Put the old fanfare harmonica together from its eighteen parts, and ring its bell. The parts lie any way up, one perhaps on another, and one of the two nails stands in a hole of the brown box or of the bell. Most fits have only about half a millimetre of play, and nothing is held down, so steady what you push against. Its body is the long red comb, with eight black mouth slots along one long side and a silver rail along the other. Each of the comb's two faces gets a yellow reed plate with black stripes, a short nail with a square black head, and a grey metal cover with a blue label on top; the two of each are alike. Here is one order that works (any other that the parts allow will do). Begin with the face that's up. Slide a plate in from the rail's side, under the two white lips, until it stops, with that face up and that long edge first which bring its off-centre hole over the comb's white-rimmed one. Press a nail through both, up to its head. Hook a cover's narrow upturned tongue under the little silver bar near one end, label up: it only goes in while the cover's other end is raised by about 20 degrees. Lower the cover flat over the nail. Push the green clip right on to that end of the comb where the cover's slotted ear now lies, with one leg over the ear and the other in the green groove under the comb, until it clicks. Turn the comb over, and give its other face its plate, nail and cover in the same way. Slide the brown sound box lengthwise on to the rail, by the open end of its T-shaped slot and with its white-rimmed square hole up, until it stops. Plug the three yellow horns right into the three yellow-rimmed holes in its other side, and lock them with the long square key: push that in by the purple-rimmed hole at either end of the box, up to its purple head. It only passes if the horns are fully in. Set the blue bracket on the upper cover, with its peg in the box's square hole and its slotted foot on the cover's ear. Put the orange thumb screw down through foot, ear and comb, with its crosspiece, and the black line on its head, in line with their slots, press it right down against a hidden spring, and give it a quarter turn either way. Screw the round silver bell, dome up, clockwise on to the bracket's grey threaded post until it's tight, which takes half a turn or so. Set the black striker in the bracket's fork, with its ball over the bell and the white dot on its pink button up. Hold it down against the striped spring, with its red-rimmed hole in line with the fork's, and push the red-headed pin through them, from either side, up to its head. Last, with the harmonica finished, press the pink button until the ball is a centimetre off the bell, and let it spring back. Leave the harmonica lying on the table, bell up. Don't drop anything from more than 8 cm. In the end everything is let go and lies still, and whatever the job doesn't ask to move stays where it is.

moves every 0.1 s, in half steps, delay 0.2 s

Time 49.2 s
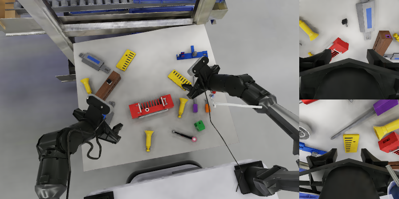C574 R539679320456582537434499425058 L467659275527587541412504548073

R491470494507498506500 L421498467498448508500
R493468492505498505500 L424500465501448506500
R494468491503498505500 L424502465501448506500
R494470491503498505500 L426502466503448507500
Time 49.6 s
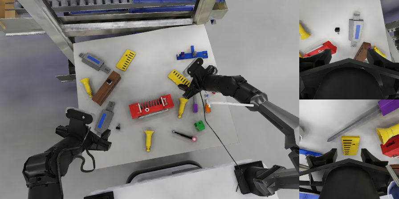C574 R538681321456581538434500425058 L457656266513588546403503522073

R494470491503498505500 L426502466503448507500
R496476491 L427504466505448507500
R498486491 L445506482503462507500
R499496494 L448506485503466507500
